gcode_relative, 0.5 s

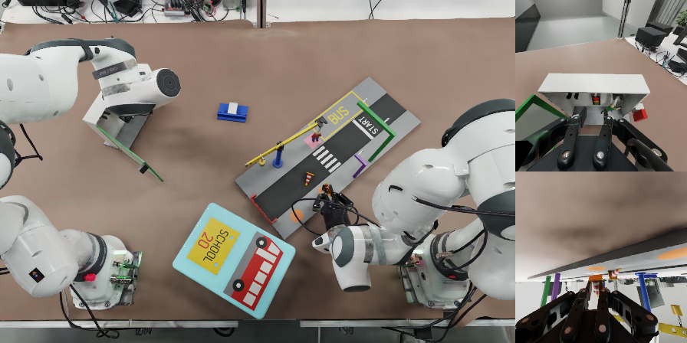R 215 -207 54, 90 5 -43, -5 100 1, 16. L 472 468 162, 25 66 -71, 93 -36 0, 35. Camera -80 21 1045, 34 1 -94, 0 -100 -1

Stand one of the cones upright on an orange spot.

T1 G91 G1 X-0.3 Y-0.1 Z0.0 A0.0 B0.0 C0.0 S0.4
T2 G91 G1 X0.3 Y0.0 Z-0.1 A0.0 B0.0 C0.0 S35.7
